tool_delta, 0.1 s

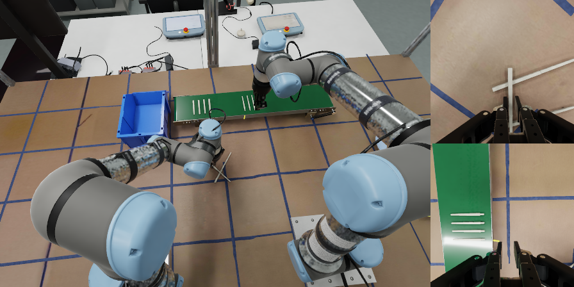R 165 749 572, 0 100 0, 10 0 -99, 22. L -30 923 376, -2 100 2, 69 0 72, 16. Camera 946, -2 89 46, 100 2 0

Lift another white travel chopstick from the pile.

R500500500500500500499 L501499505500500500500
